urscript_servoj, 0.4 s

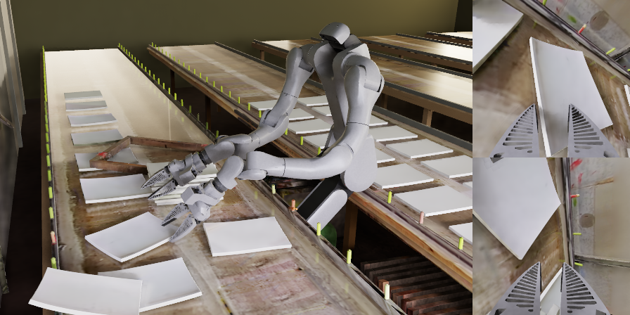R joints -46 6 -42 -71 -80 -56 33, 722 -67 100, 84 -20 -50, 48 -13 87, 39. L joints 50 20 14 -83 -78 44 35, 692 149 36, 66 -26 -71, 20 -84 50, 61. Camera 998 1694 875, -32 -88 -34, -94 34 0
servoj([-0.8070, 0.0969, -0.7387, -1.2343, -1.4013, -0.9699, 0.5712]) # right
rq_move(171) # right
servoj([0.8808, 0.3479, 0.2388, -1.4469, -1.3674, 0.7671, 0.6061]) # left
rq_move(126) # left

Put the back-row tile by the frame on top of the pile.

servoj([-0.7588, 0.1485, -0.6392, -0.9799, -1.2521, -0.8432, 0.3197]) # right
rq_move(170) # right
rq_move(127) # left
